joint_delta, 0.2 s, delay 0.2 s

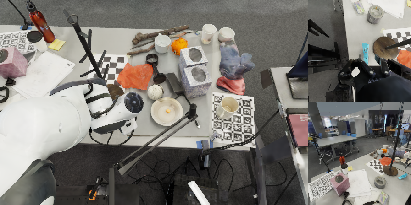R joints -44 19 17 -135 41 145 38, 474 -156 108, 20 43 -88, 97 -21 12, 55. Camera 109 -359 997, 45 -1 -89, -2 -100 0

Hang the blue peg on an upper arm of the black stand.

R461547509535544462441499
